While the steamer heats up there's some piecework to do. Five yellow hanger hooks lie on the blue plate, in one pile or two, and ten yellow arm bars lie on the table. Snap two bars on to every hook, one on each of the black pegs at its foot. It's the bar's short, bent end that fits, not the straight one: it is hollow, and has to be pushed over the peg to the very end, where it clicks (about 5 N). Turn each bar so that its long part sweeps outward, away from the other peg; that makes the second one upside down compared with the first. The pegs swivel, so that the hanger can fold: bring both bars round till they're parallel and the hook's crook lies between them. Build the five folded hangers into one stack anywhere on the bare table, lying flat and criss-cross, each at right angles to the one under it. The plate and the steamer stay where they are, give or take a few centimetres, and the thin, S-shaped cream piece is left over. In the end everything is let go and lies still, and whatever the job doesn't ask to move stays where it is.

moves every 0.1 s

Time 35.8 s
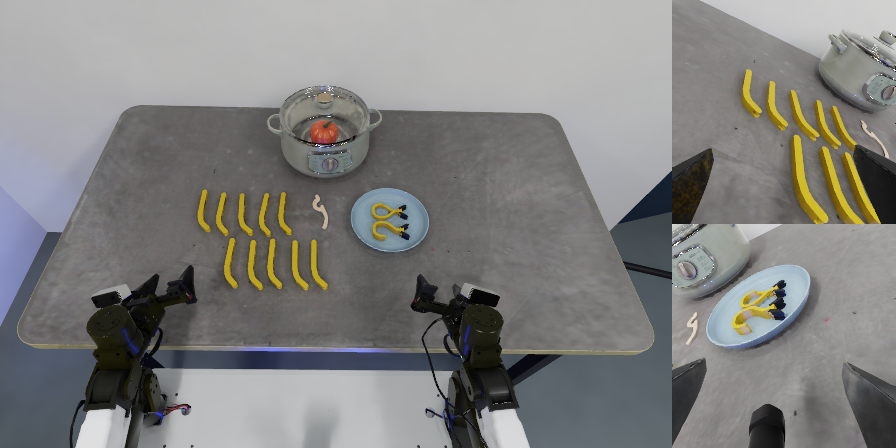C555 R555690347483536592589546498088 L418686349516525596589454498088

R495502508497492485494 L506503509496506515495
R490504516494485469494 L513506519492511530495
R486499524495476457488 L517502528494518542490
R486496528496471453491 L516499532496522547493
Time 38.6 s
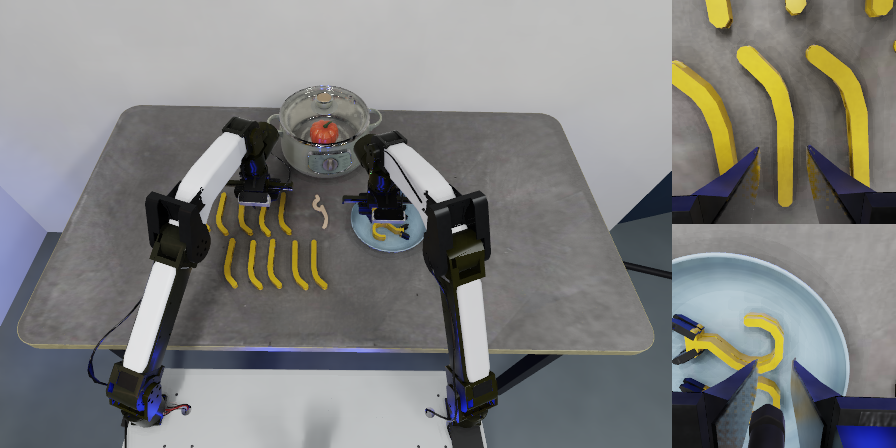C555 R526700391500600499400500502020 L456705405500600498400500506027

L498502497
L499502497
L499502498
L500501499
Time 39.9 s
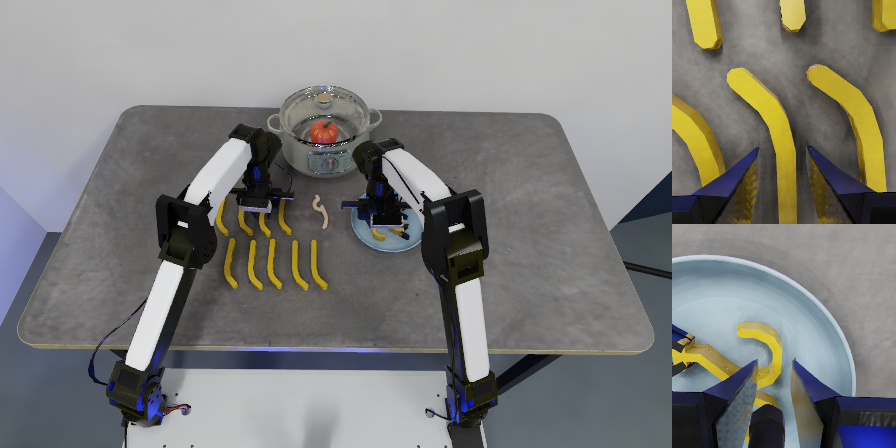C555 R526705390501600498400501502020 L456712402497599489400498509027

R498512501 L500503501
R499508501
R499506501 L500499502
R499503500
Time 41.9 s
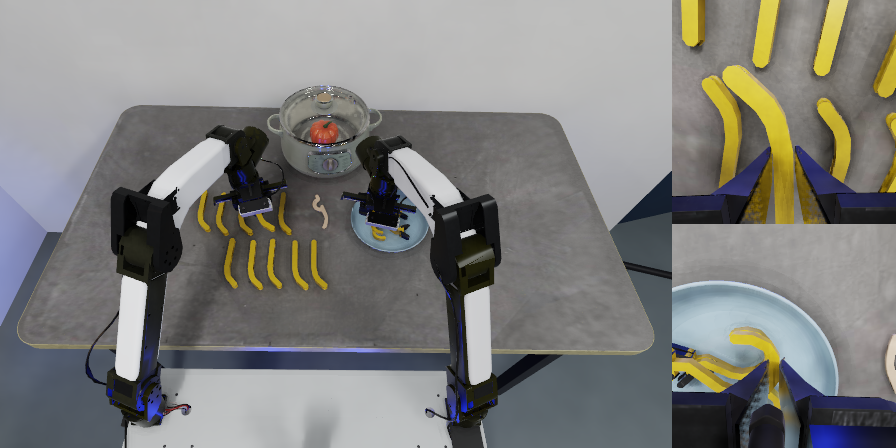C555 R523698387490599504404490527005 L457698394511599505406512469012

R482482487503547523495 L520476477506445474490
R480486488500548525495 L520474477502446471490
R479486489498548527495 L520472476499447468490
R479484489495546530495 L520471475494450465490
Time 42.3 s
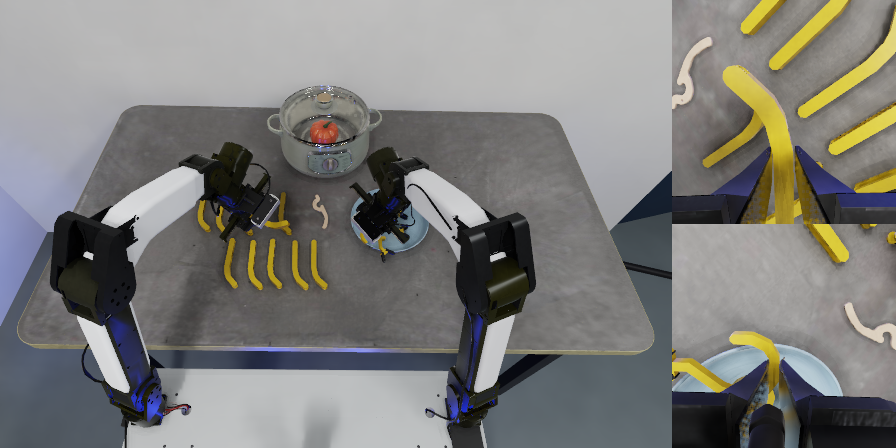C555 R517694380468593515441468574005 L461690383533592521452536420012

R478483489493545532495 L520470475491452463490
R477483488489543534495 L520469474487455461490
R477482489486541535495 L521468473484458459490
R477482488482537537495 L521467472479461457490
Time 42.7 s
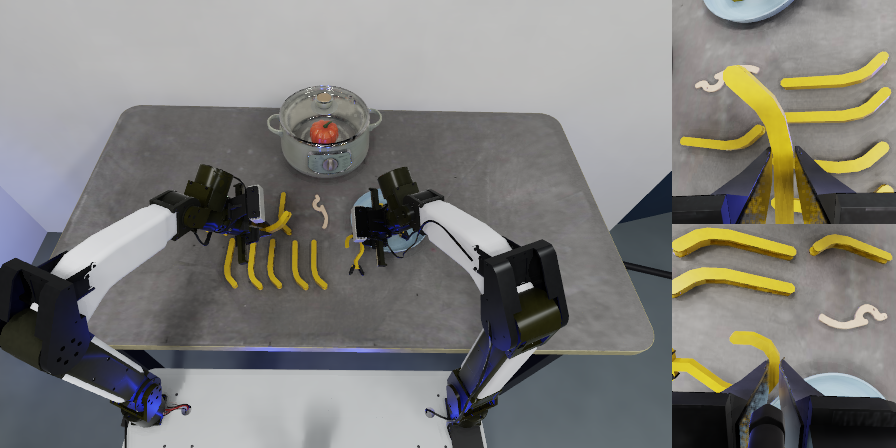C555 R511691374447581524494468595005 L466682373553579531511530405012

R477482488480535538495 L520466471476465456490
R476484487476531538495 L519465470472469456490
R477484487474528538495 L519464470469473455490
R477485486471523538495 L519464469465478456490
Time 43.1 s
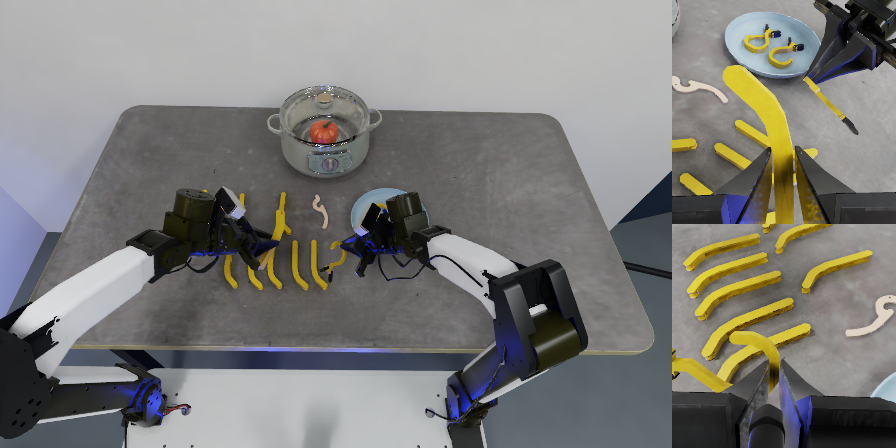C555 R504689367424559528543513589006 L472672359577554534555472421012

R477485486469519538495 L519463468463482456490
R478485486467515536495 L518462467460487458490
R478486486466511534495 L517462466459491459490
R479487485464507531495 L516462465457496463490
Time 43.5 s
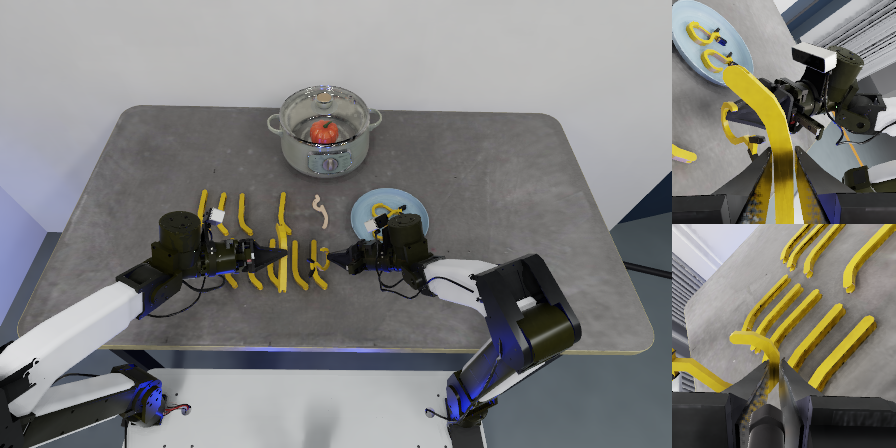C555 R496689360409535522541567561006 L478662346592529528538416461012

R480487484463503530495 L515461465455500465490
R481486484462499527495 L515461465454505468490
R481486483462496524495 L514462463454509470490
R484486485467494519495 L510476477467508479490
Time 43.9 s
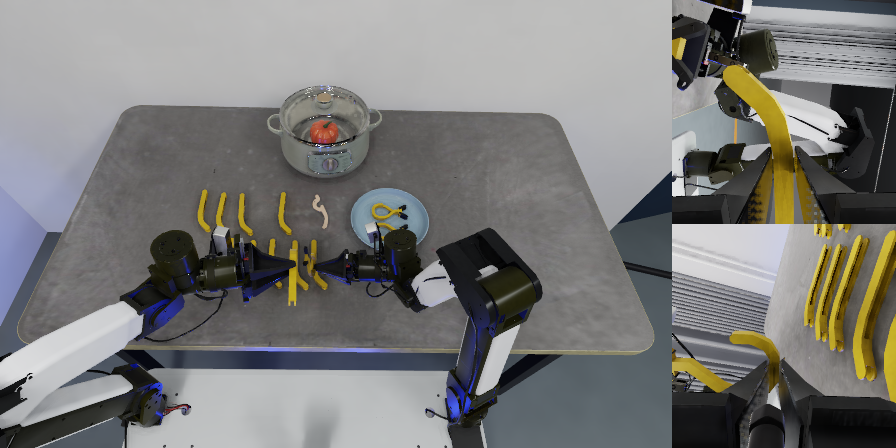C555 R490689354402517511519596523006 L484654334599508515506401511012

R487488486472494515495 L505490491480506486490
R492489493485496509495 L502499500492502493490
R497490499496499505495 L500498501499501495490
R499491501502500503495 L499494500503500497490
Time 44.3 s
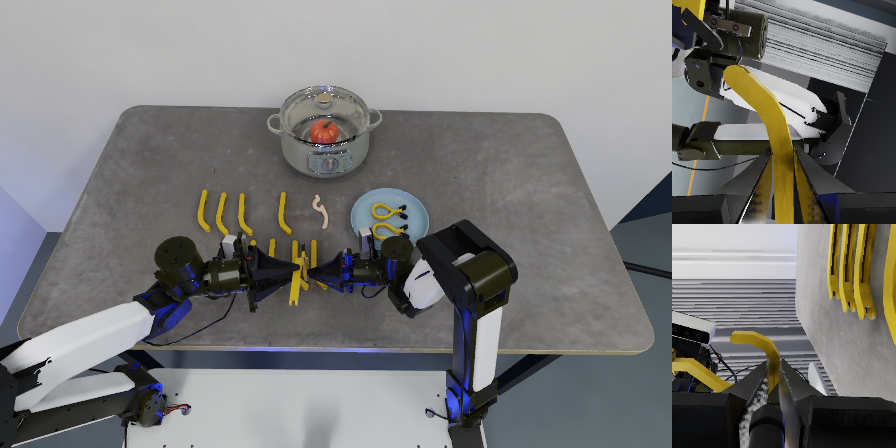C555 R486688350400507502507600497006 L486654332600500509498405531012

R500493502503500502495 L499494499503500497490
R500493502503500502495 L499493499503500498490
R499494502504501501495 L499493499503500498490
R499495501503501501495 L499494499503500498490
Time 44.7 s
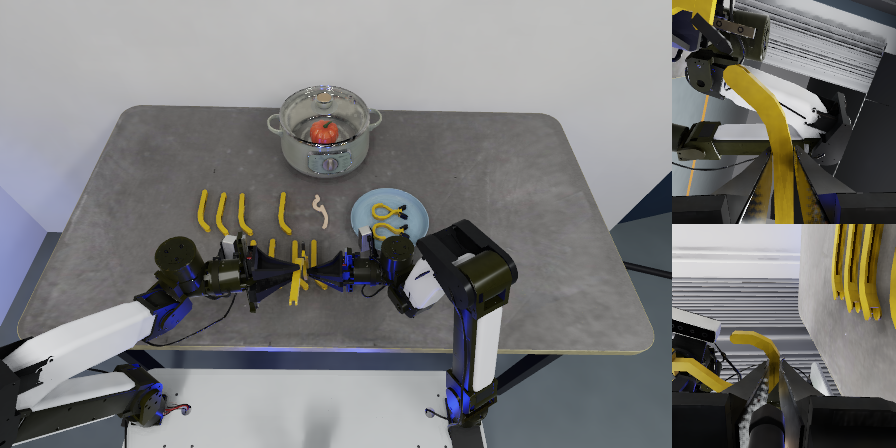C555 R486687350400505501505600498006 L486654332600500509497405531012

R500497502 L499493499503500498490
L499494499503500498490
L499496499
L500498499
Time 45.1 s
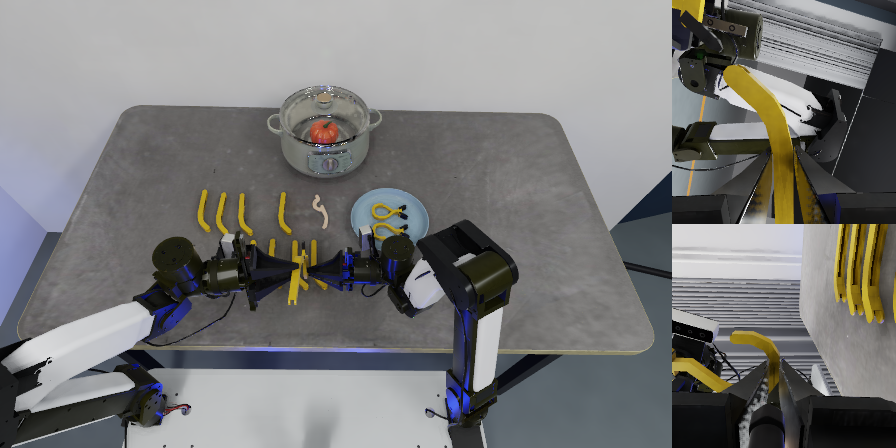C555 R486686350400505502505600498006 L486652332600498509496404529012

hold
hold
hold
L500503504500501500490
L501505508500503501490
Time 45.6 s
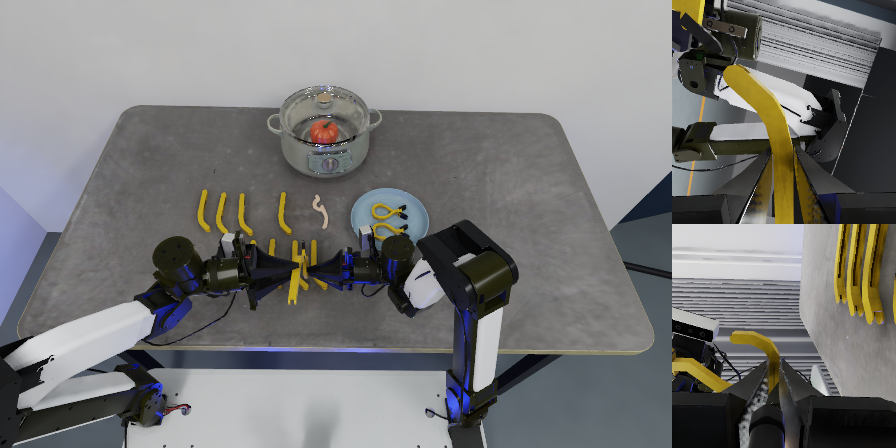C555 R486686350400505502505600499006 L486653333600498508496404529012

L501504507
L500501503
L500502502
L501505504
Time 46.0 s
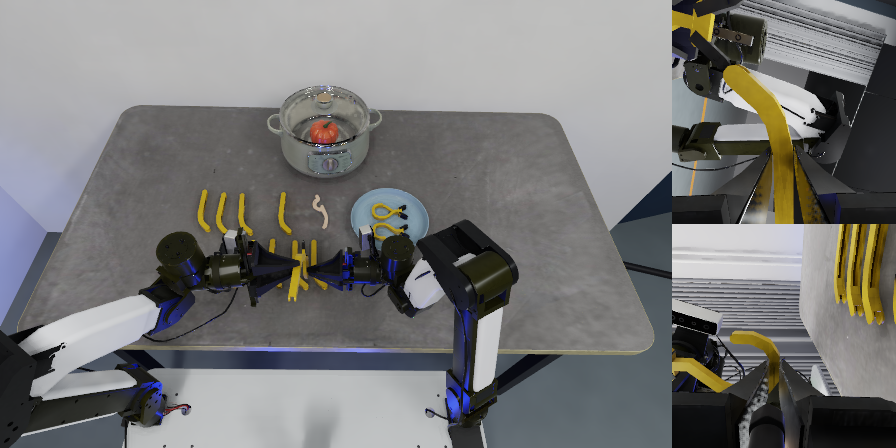C555 R486686350400505502505600499006 L486654335600499506497404529012

L501506504
L500506503
L500505502
L500506502
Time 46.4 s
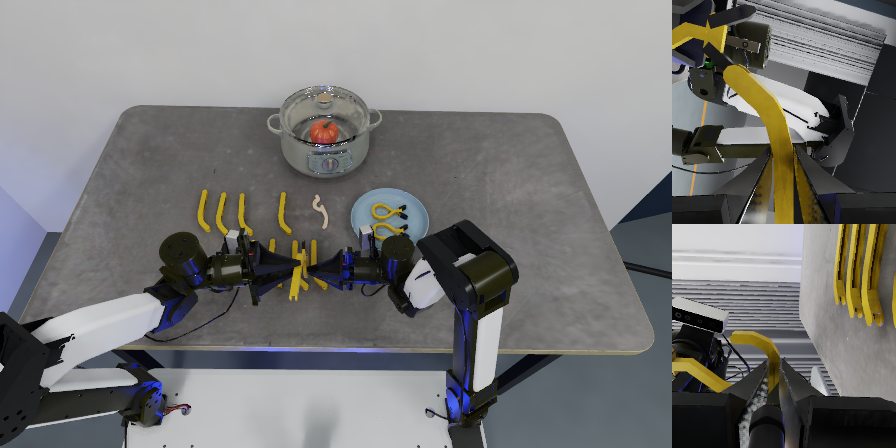C555 R486686350400505503505600499006 L486656336600498506497404529012

L500507504
L500509505
L501510505
L501509505
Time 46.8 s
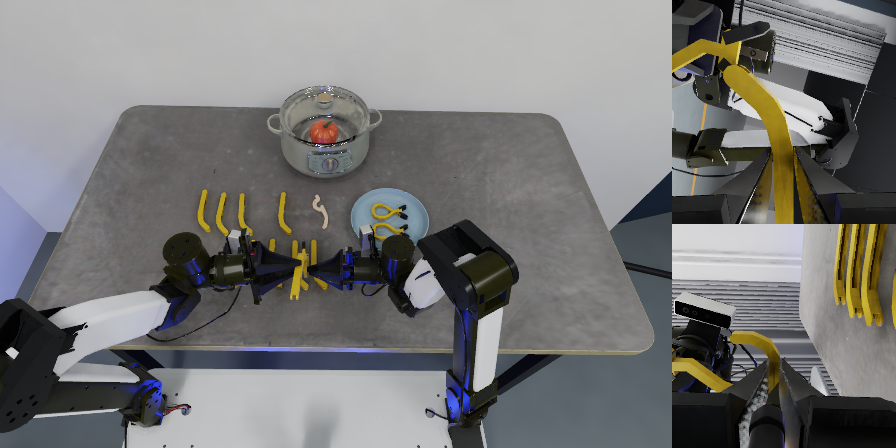C555 R486686351400505503505600499006 L486659337600498506496404527012

L500510506
R500499498 L500513506
R499499497 L500511504497499501490
R499498496 L500509503496499502490
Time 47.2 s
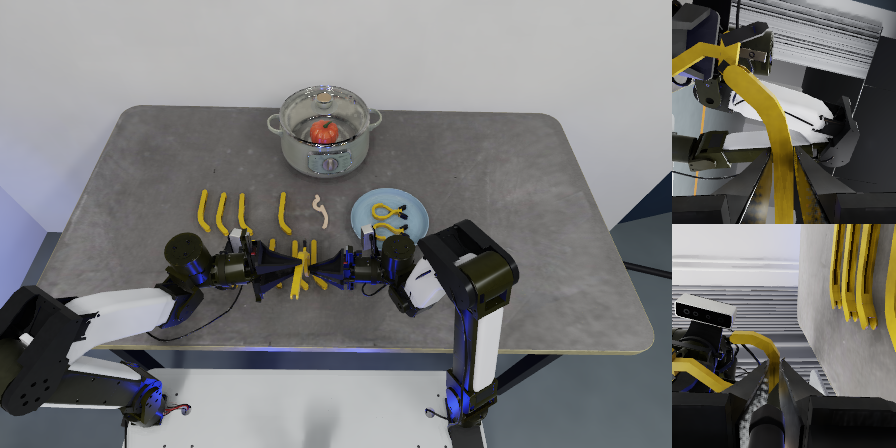C555 R487687351400506505506600498006 L486660338600496505495403525012

R499498496 L500506502495499502490
R499498496 L500504500495499502490
R499498497 L500505501496499502490
R500499498 L500506502496498502490
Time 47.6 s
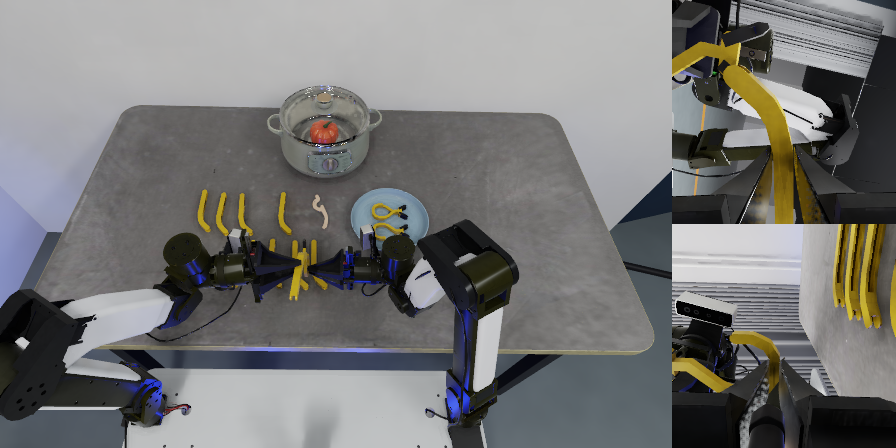C555 R487686351400505504505600499005 L486659337600496504495403525012

L500507503496498502490
L501507504496498502490
L501507504496498502490
L500507504496498502490
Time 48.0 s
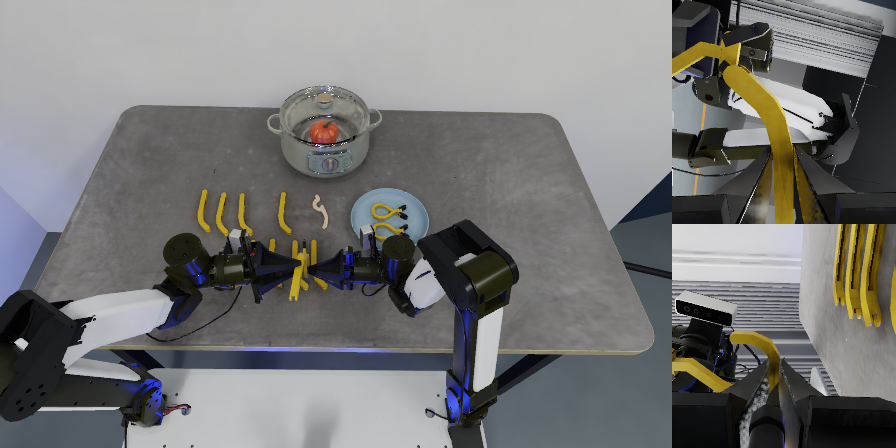C555 R487686351400505503505600499005 L486659337600496504495403525012

L500506504496498502490
L500505503497498501490
L500502502
L500502502
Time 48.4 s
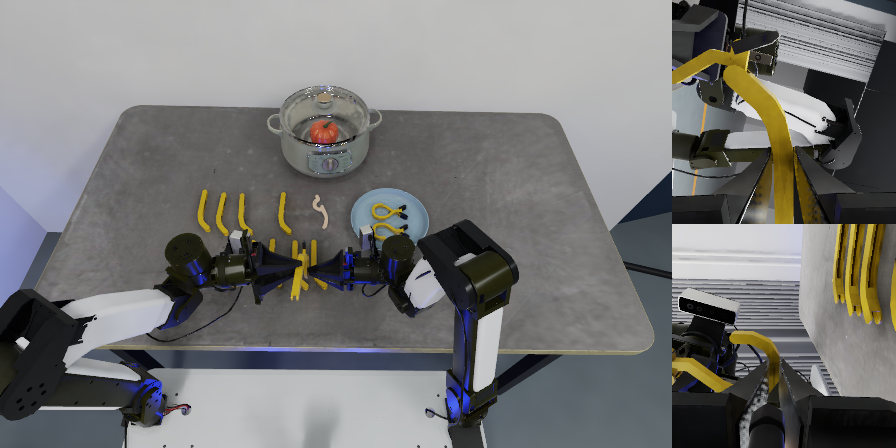C555 R487686350400505502505600498006 L486660338600498505496404527012

L500502502
L500501502
hold
hold
L499501501499500500514
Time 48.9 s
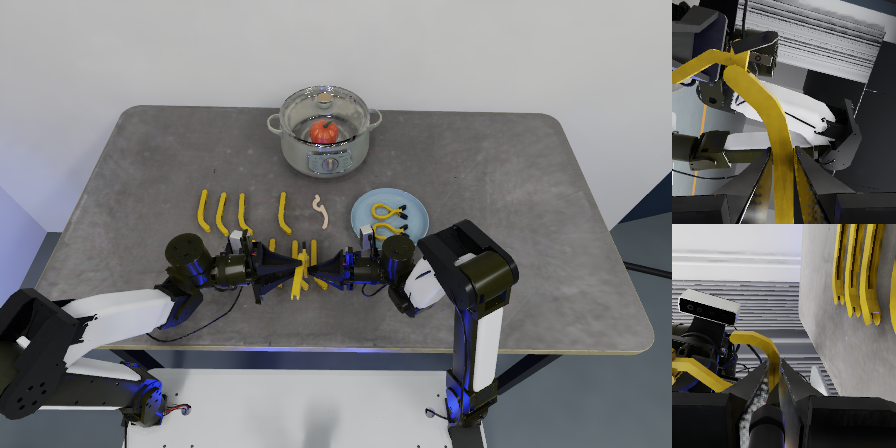C555 R487686350400505503505600498006 L486660338600497506496404527013

L499501501499500500513
L500500500500500500510
R500504504498503499495 L501493494504503499500
R500505505498503499495 L501493494504503499500
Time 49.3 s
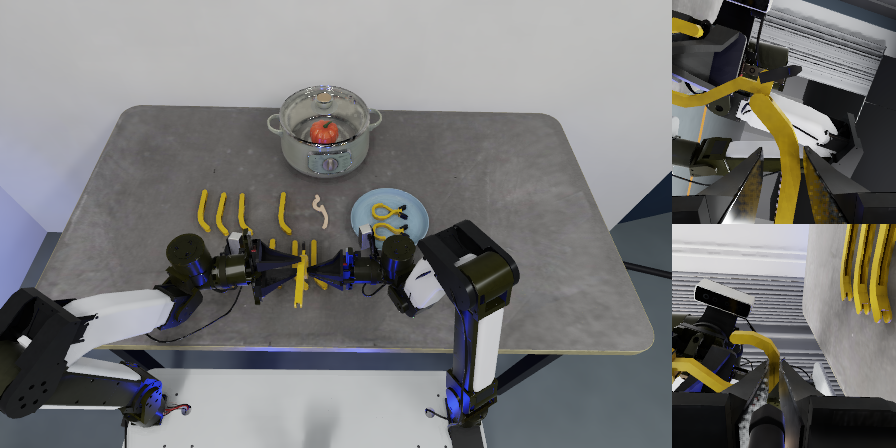C555 R486685349400504501504600501006 L486662340600499509497405531023

R501504504498502499495 L501495495503503499500
R501503502 L486499498507501501505
R500502501 L471502500511498503505
R502502503502504495495 L470512506523493510500
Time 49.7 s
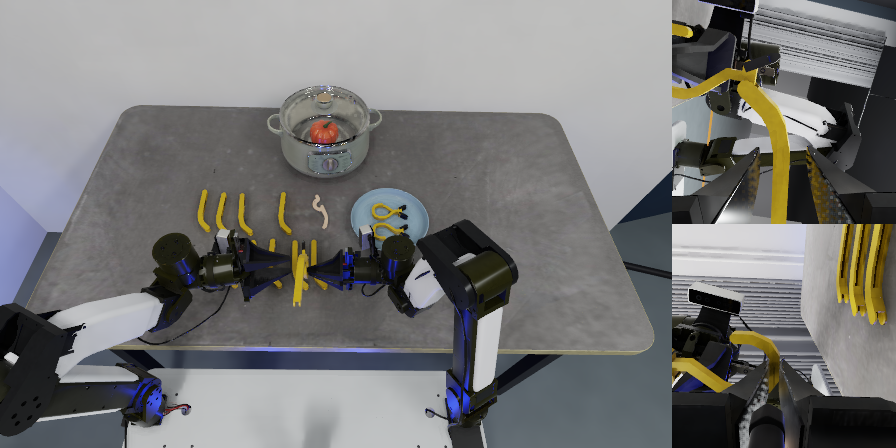C555 R486686350400504502504600500006 L481661339600499509497403523027

R505502505505507490495 L478520510533491517500
R508503506508509484495 L481525514540492523500
R509507506509508480495 L481525516541493527500
R510509506510506477495 L481525516541498531500
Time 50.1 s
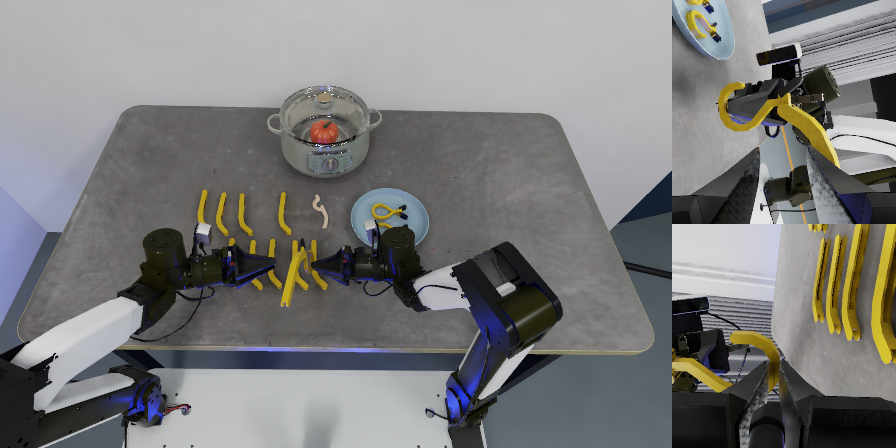C555 R489685353404523514524597509006 L472669345595520524526407474028

R510508506511503475495 L481525515541501533500
R511508506511500473495 L480526515539507536500
R511508505511498471495 L480525515538511538500
R512508504510494470495 L479525514535518539500
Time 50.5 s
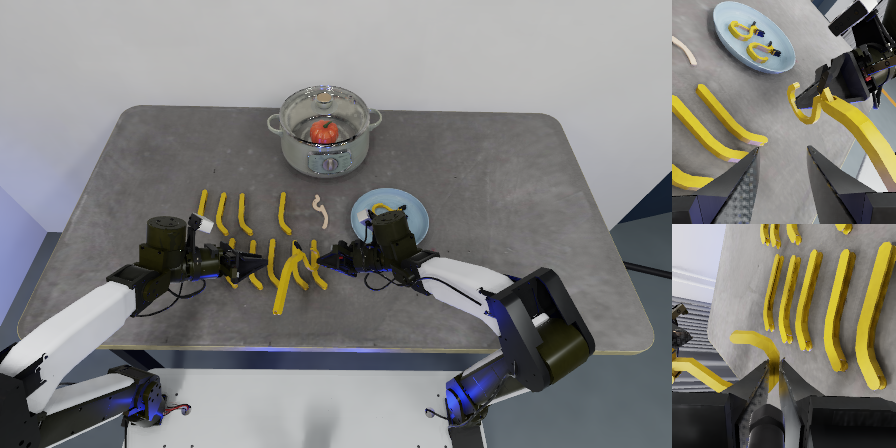C555 R492686356416551520554581521006 L465676351583546531554448434028

R512507504510491469495 L479526512533522540500
R513506503509487468495 L479525511530528539500
R513506502509485467495 L479525511527532539500
R514506502507481467495 L479524511523537538500
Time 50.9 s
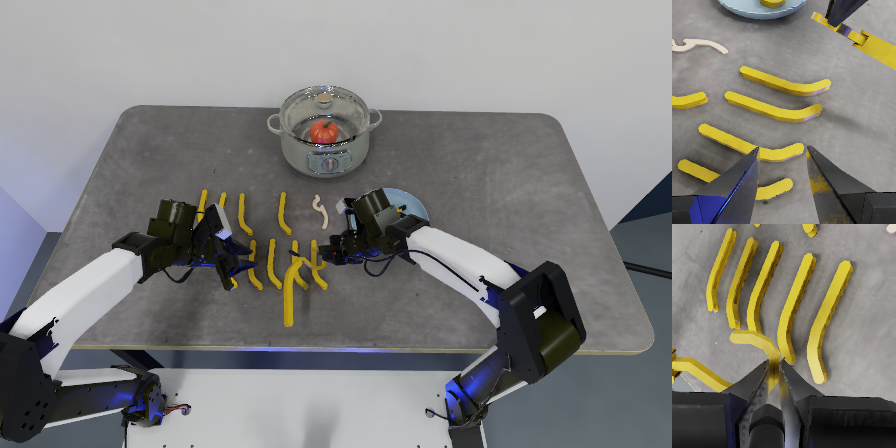C555 R496687358439578517576551540006 L458684357565572526537501407028

R515506502506479467495 L478523510520541537500
R515505501504476468495 L479522508516545534500
R515503501502474468495 L479522507512548532500
R514503501499472469495 L480522506507551528500
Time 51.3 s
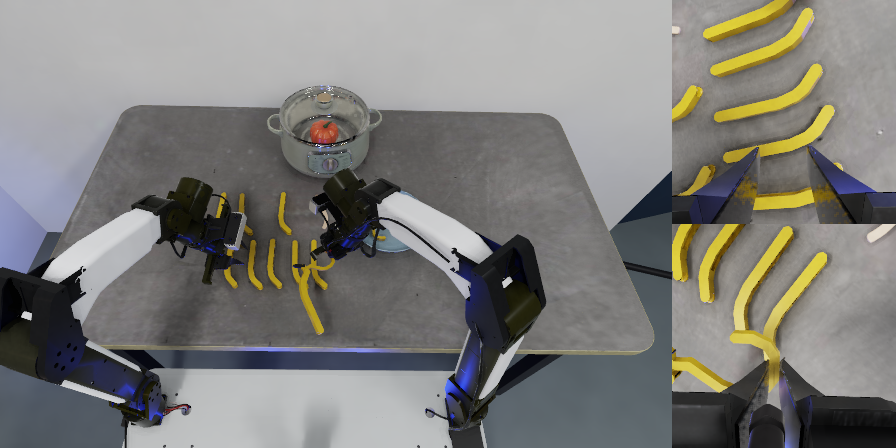C555 R499688360467594509576521562006 L452691362544588515484524404028

R515503500498471470495 L480521505504552525500
R514502499496474475495 L480520504499554521500
R513501499495477479495 L480519504496555519500
R509500498496487488495 L480519502492556515500
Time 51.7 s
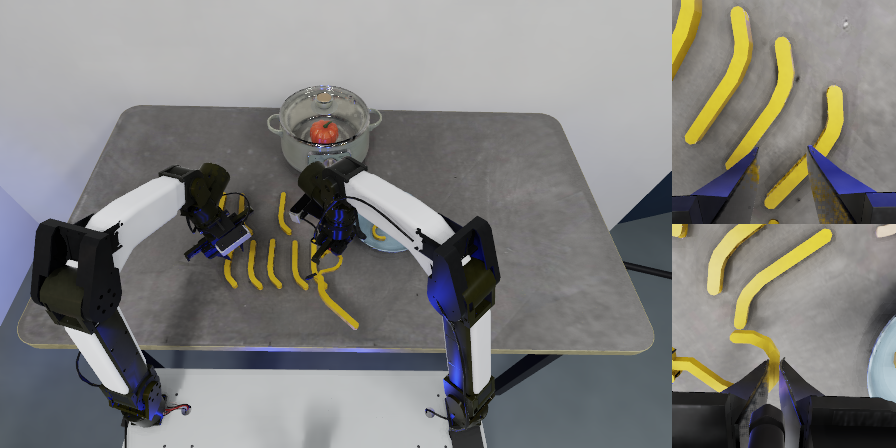C555 R502688362498600501554501584006 L445699367519598494418513444028

R506500497498494494495 L480518501489556513500
R502499497 L482515499487549509500
R501500497 L484512497486543506500
R501500498 L489506494490526503500
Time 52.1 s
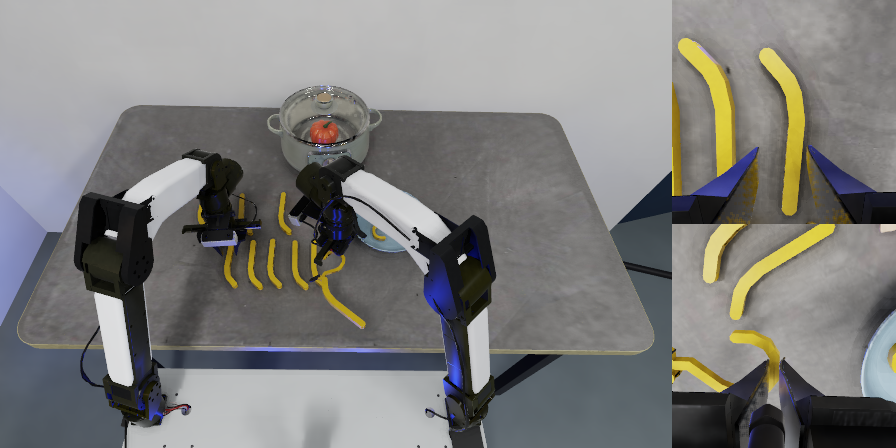C555 R503688362501600500551499586006 L441704370503598479400501493028

R501500498 L493502492493511502500
R501500498 L496500492495502502500
L496501493496500502500
L496501492496500502500
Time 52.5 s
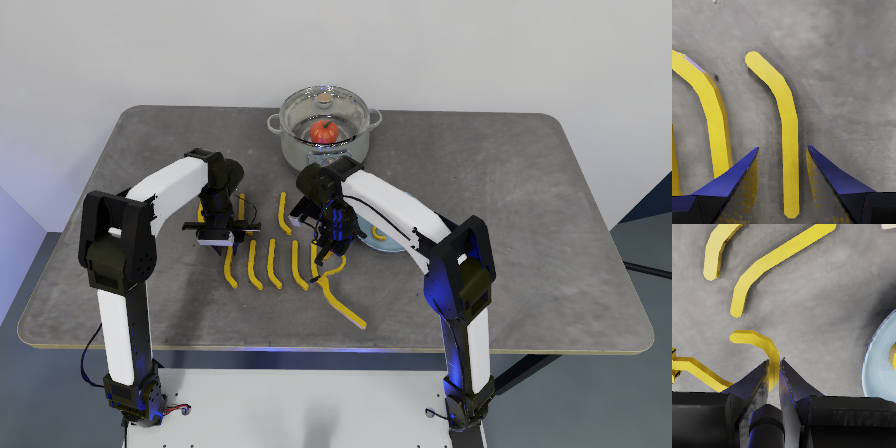C555 R503688361502600500551500586006 L440705370500597476400501503028

L497501492496500502500
L497501494497500501500
L498501496
L499500498
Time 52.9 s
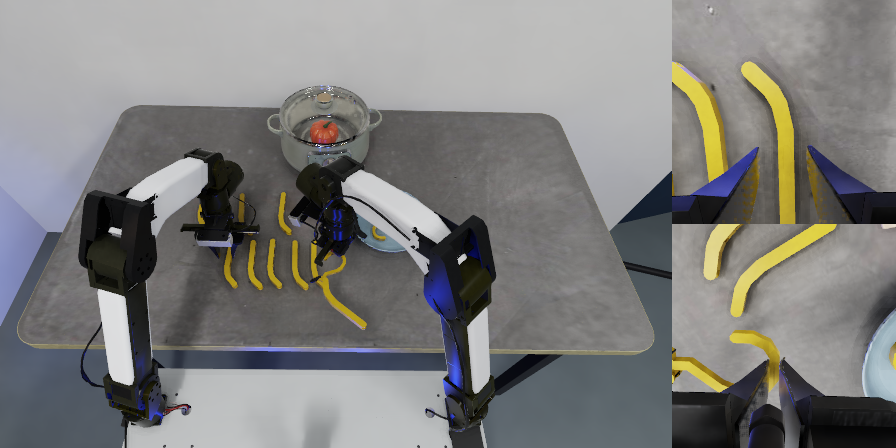C555 R503688361502600499551500586006 L439705368499596474400499503028

hold
hold
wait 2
L500509499
L499519499
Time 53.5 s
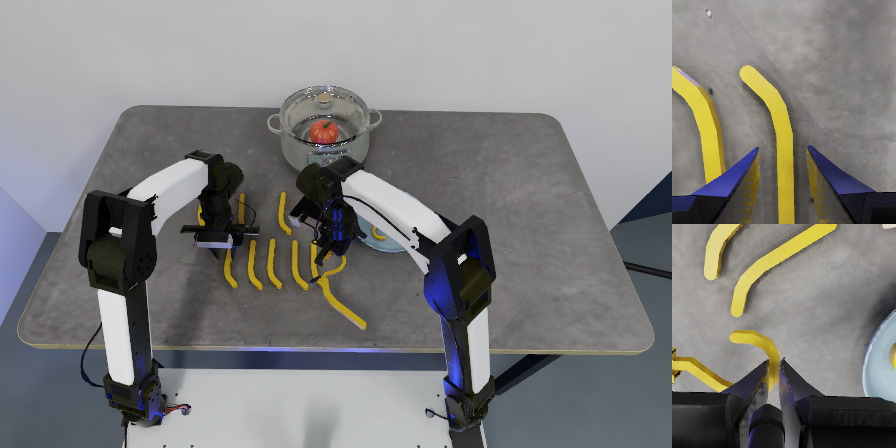C555 R503688361502600499551500586006 L439706367498596472400499503028

L499520500
L500516502
L500509502
L500507502
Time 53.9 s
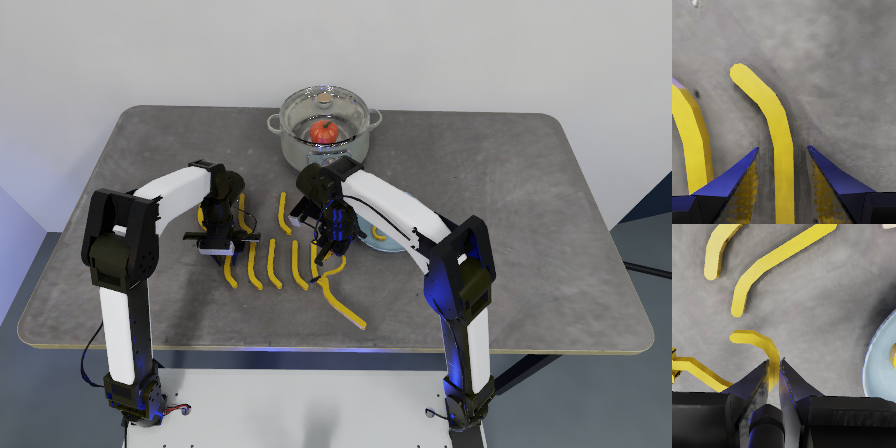C555 R503688361501600499551500586006 L439712367499596473400499502028

L500504502
L500502502
hold
hold
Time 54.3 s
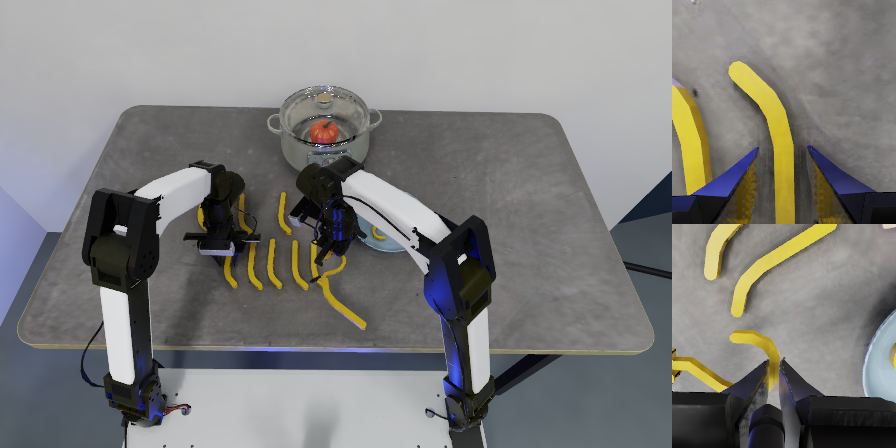C555 R503688361501600499551500586006 L439712367499596473400499502028

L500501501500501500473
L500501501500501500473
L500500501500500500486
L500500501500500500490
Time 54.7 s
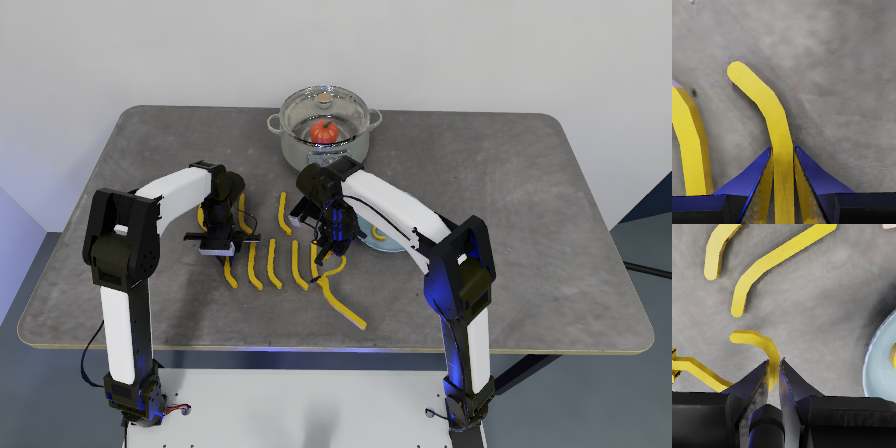C555 R503688361501600499551500586006 L439712367498596473400499503012

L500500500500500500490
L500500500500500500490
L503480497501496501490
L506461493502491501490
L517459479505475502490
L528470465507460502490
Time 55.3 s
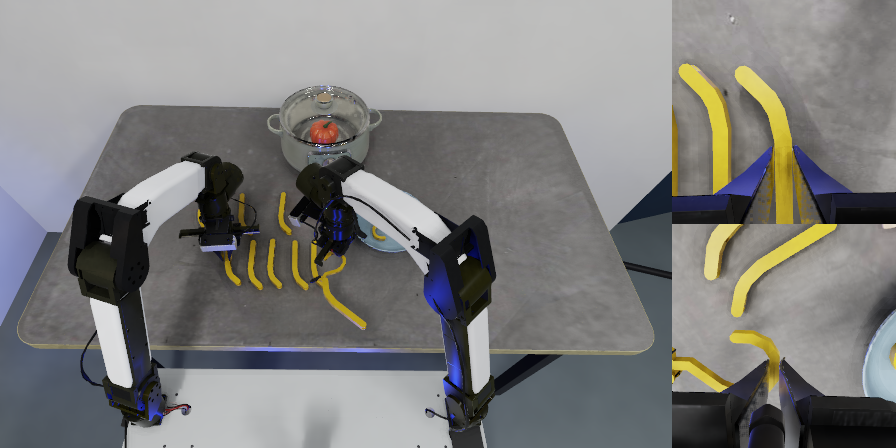C555 R503688361501600499551500586006 L442701363500597478401497484005

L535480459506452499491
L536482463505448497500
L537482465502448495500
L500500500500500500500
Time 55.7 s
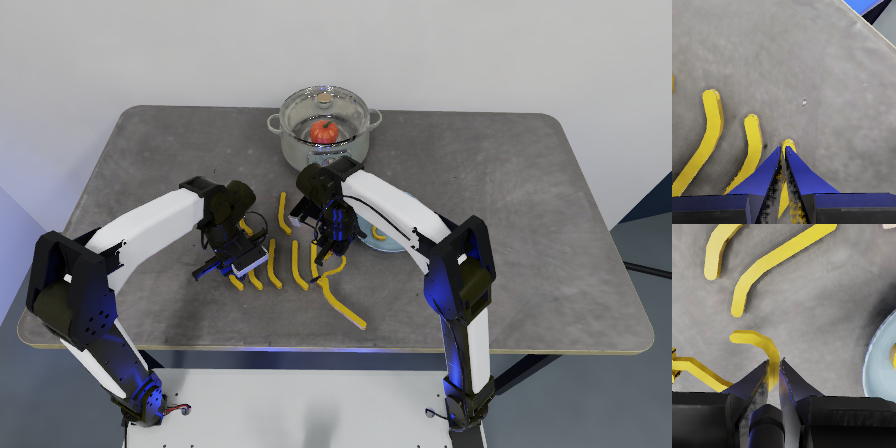C555 R503688361501600499551500586006 L453695350510598486422499438000

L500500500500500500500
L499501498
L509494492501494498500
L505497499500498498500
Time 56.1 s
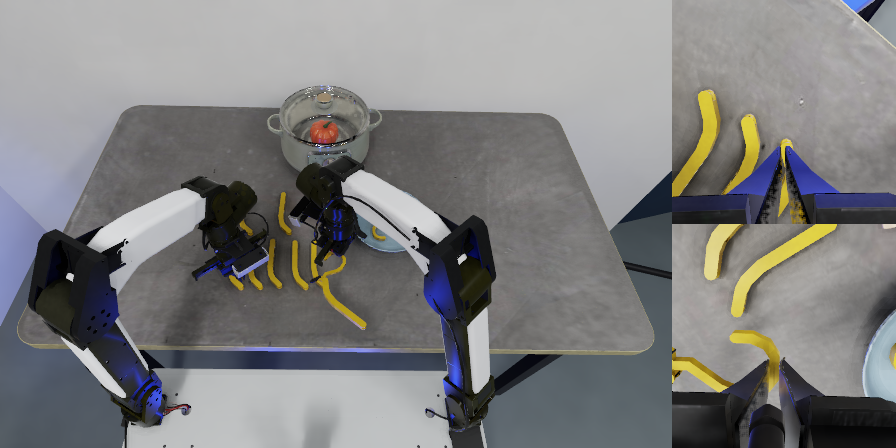C555 R503688361501600499551500586006 L452696350508599486422497438000

L503498500
L503498500
L492506516498516497514
L480513532496533497513
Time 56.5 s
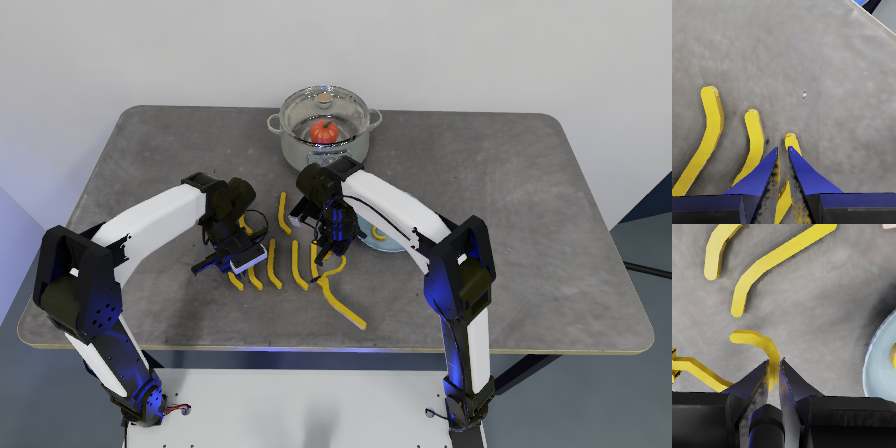C555 R503688361501600499551500586006 L450697354508598483416498446008

L471520540495544496523
L470520538494548495514
L481512522495532496508
L492504505497516499500
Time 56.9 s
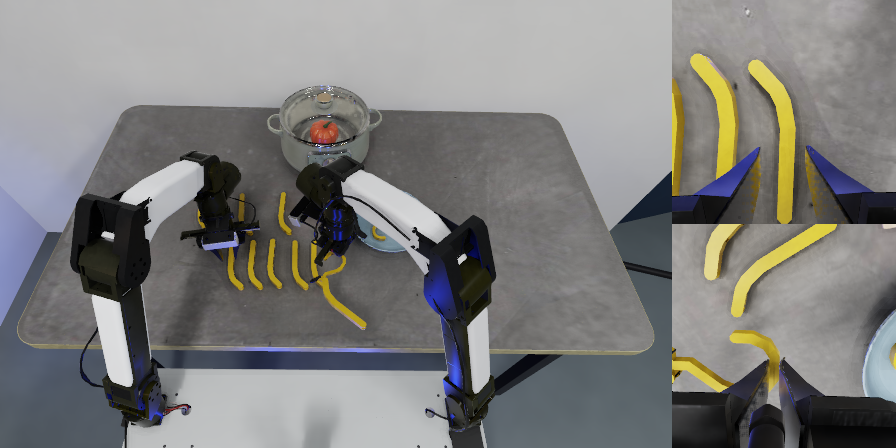C555 R503688361501600499551500586006 L441704367505597475401501485026

L499499496499505500500
L500499497
L499500498
hold
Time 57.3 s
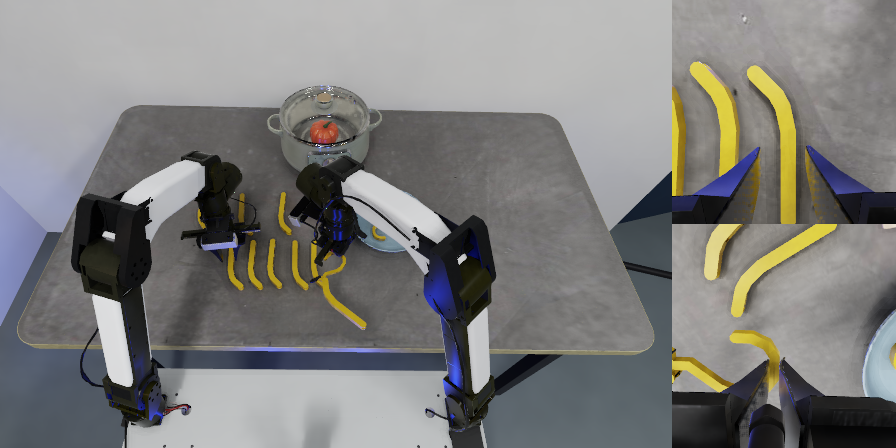C555 R503688361501600499551500586006 L442703366505596474401502488026

hold
L498509499499501501500
L498519499499502502500
L498522500500502502500
L498521501
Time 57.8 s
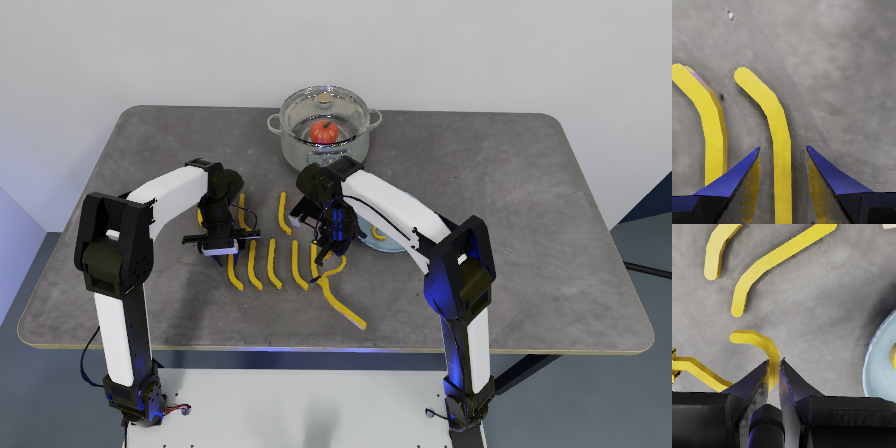C555 R503688361501600499551500586006 L441709365502596473401500490026

L499514502500501501500
L500511502
L500506501
L500504500
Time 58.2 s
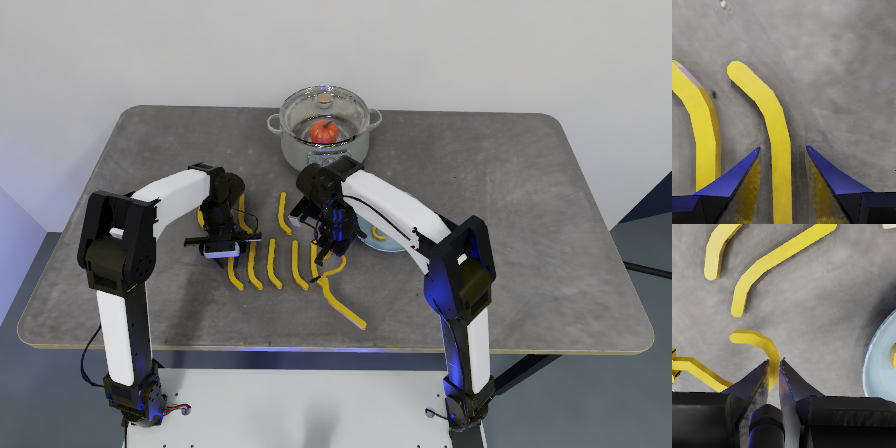C555 R503688361501600499551500586006 L440711365502596473400499490026

L500503500
L500503500
L500502500
L500502500
L500502500
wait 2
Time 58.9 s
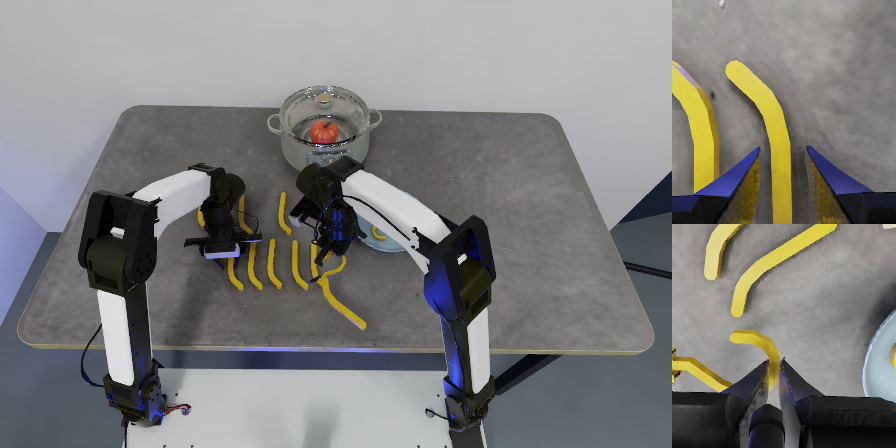C555 R503688361501600499551500586006 L440712365501596473400499491026

hold
hold
L500500500500500500474
L500500500500500500474
L500500500500500500487
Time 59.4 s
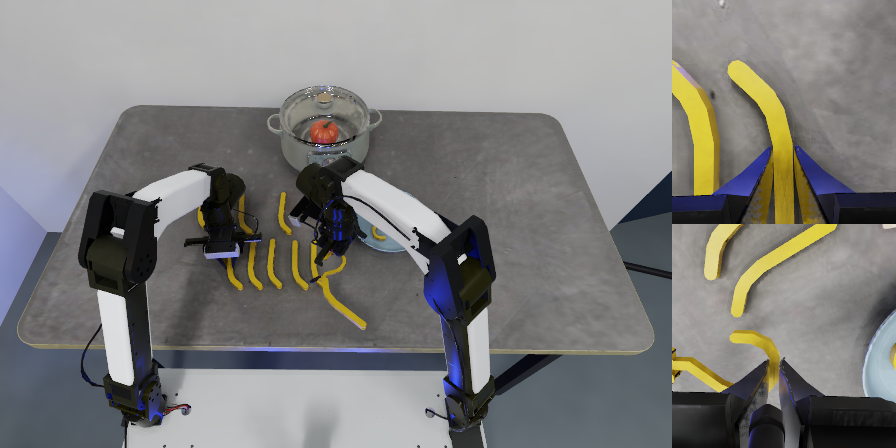C555 R503688361501600499551500586006 L440712365501596473400499491011

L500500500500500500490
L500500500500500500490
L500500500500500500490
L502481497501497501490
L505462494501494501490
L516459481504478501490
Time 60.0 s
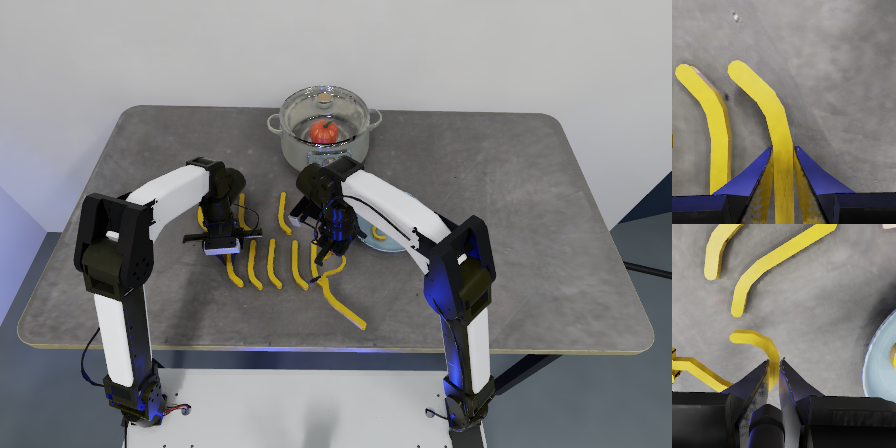C555 R503688361501600499551500586006 L442704364502597475401498486011

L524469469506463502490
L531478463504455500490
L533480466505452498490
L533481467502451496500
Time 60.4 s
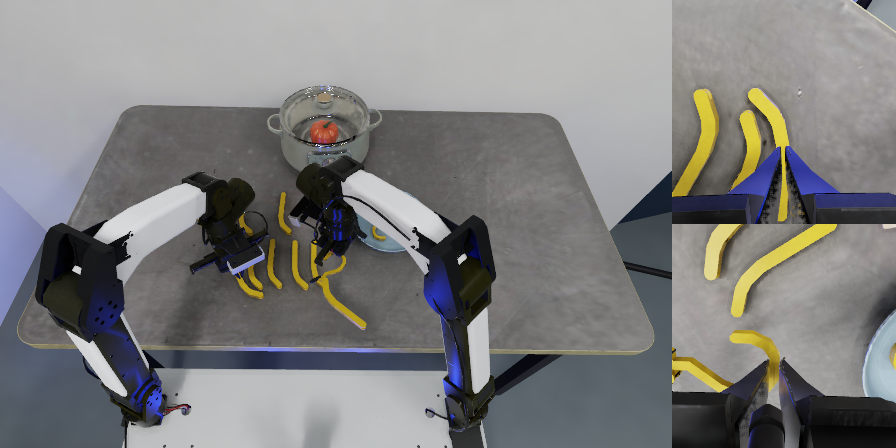C555 R503688361501600499551500586006 L451697352508598483416497446000

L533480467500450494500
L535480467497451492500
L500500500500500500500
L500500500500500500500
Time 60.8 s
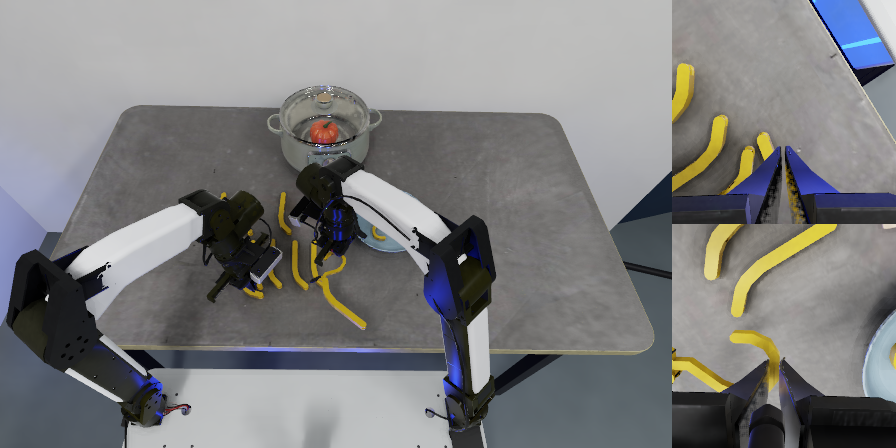C555 R503688361501600499551500586006 L460692342517598488446500416000

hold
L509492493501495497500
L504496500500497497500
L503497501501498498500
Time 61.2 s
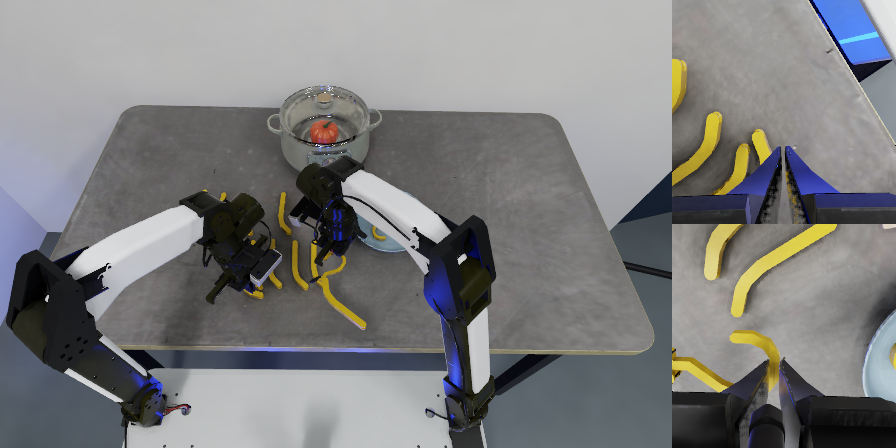C555 R503688361501600499551500586006 L459693342515598488446498416000

L503497501
L493509517500513497514
L482521532498527497510
L474529540497536496517
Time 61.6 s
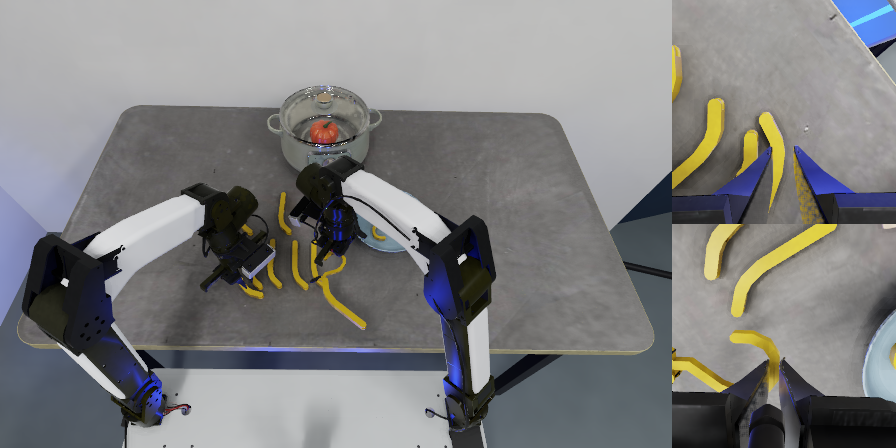C555 R503688361501600499551500586006 L454698349514598483432498427013

L474529539497539494510
L485517522498526495506
L495506506499513497500
L502498499500505498500
